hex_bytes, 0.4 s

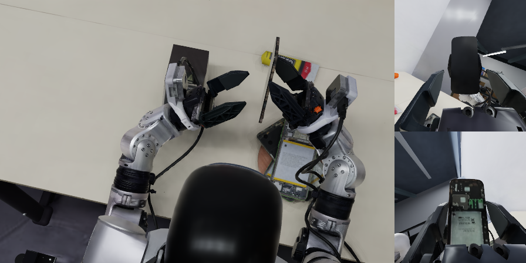R 123 680 368, -64 -64 43, 18 41 89, 63. L 72 718 360, 81 -57 13, -15 -41 -90, 76. Camera 955, 0 93 37, 100 0 0

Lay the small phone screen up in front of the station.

80E8057F6800800800BB380080080380080080016F
